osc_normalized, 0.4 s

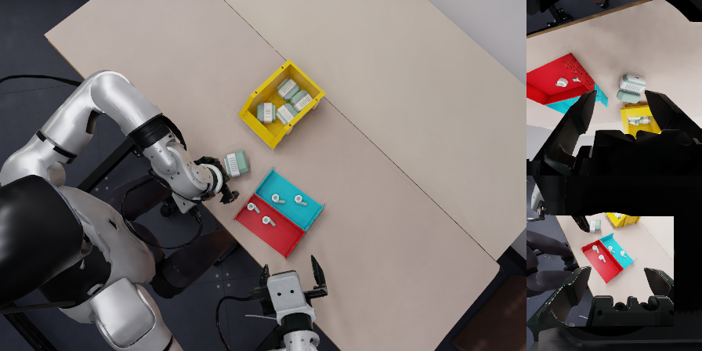R 230 -252 158, 47 61 -63, 86 -47 19, 82. L 248 -36 64, 32 -5 -95, 17 99 0, 71. Camera 232 -182 838, 10 13 -99, 75 -66 -1

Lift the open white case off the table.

[0.000, 0.000, 0.000, 0.000, 0.000, 0.000, -1.00, 0.090, 0.067, -0.003, -0.002, 0.012, -0.185, -0.70]
